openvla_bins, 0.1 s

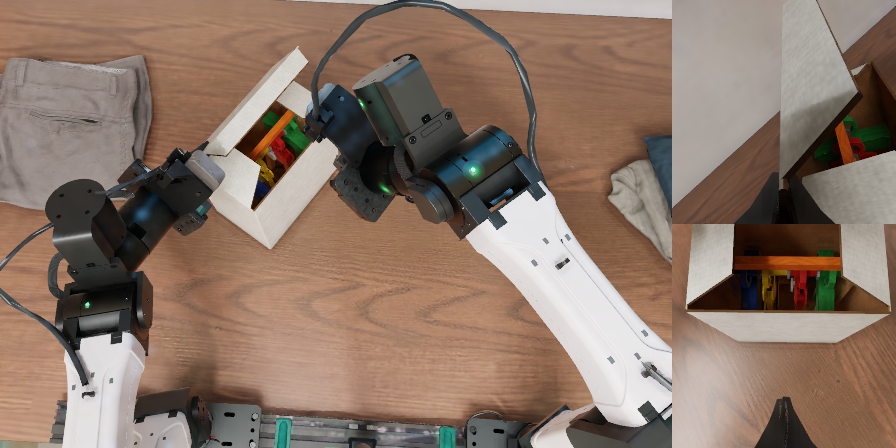R 8 -68 683, -46 -8 88, 60 -77 23, 0. L -164 -89 708, 46 -74 49, 70 64 30, 3. Camera 921, 0 -30 -96

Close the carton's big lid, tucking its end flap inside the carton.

127 128 129 126 128 128 0 132 133 133 144 107 134 0
